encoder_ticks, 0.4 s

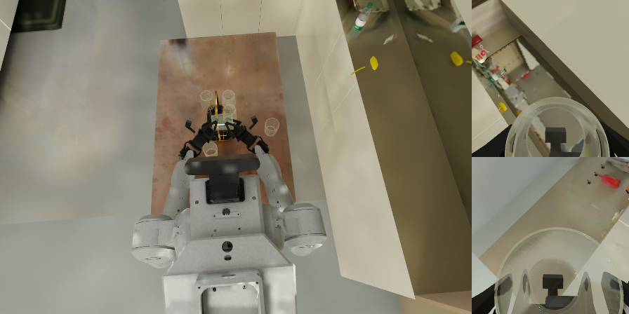R joints 9 -10 13 106 -70 -23 38, 503 -16 336, 52 72 46, 65 2 -76, 78. L joints -10 11 -11 -107 71 23 36, 506 39 341, 56 -69 45, -63 -2 77, 71. Camera -33 -21 1410, 32 -2 -95, -7 -100 -1
2150,1934,2195,3252,1253,1788,2480,78,1938,2175,1920,828,2861,2305,2458,71

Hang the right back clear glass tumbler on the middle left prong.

2150,1933,2196,3251,1254,1789,2481,90,1938,2172,1920,833,2855,2310,2466,57
